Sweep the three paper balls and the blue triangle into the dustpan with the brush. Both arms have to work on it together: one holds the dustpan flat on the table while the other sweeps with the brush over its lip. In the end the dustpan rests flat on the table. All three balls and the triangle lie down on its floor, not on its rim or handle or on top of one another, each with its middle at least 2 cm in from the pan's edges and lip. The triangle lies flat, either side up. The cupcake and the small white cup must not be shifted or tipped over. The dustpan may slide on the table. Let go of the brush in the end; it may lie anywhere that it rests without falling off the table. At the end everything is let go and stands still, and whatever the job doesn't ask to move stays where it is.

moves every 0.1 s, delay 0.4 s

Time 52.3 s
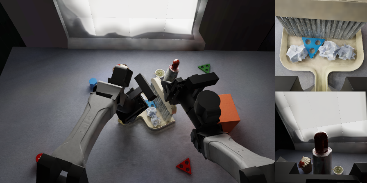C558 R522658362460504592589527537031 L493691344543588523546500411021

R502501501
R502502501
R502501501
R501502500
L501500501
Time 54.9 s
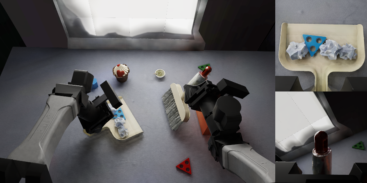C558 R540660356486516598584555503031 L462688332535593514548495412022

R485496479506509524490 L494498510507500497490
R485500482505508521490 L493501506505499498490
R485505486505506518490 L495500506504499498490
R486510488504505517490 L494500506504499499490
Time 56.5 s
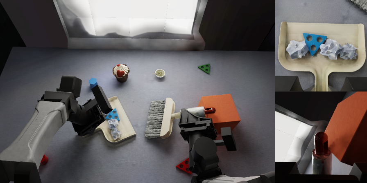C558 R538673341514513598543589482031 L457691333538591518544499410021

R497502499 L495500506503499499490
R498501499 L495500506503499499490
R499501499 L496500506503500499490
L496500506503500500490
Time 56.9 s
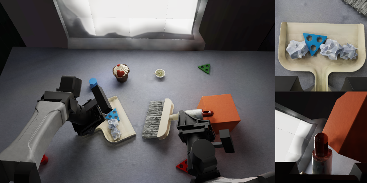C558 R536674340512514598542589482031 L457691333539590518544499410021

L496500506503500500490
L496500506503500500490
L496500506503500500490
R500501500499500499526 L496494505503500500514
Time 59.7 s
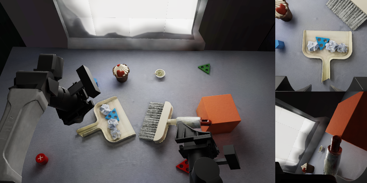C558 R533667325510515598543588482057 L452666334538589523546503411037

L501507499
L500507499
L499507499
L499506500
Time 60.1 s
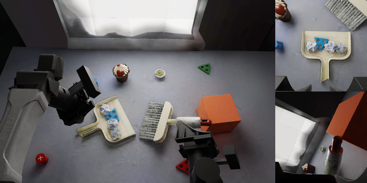C558 R533667325510515598543589482057 L453666333539589523546503411037

L499505500
L499504500
hold
hold
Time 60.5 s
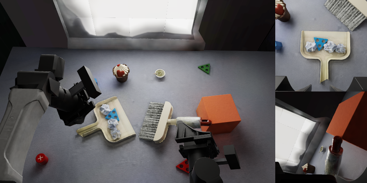C558 R533667325510515598543589482057 L453667333539589522545502411037

hold
hold
hold
hold
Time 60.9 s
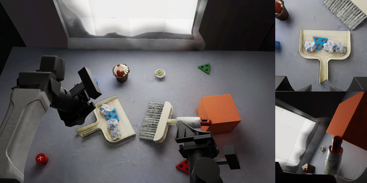C558 R533667325510515598543589482057 L453668333539590521545501411037

hold
hold
hold
hold
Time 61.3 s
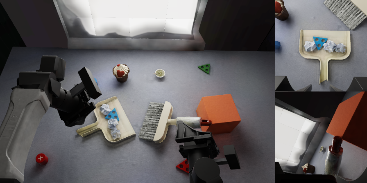C558 R533667325510515598543589482057 L453668333539590521545501411037

hold
hold
hold
hold
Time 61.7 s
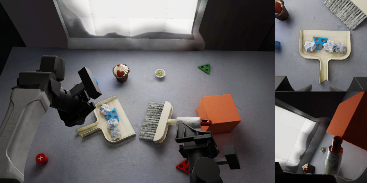C558 R533667325510515598543589482057 L453668333539590521545501411037

done
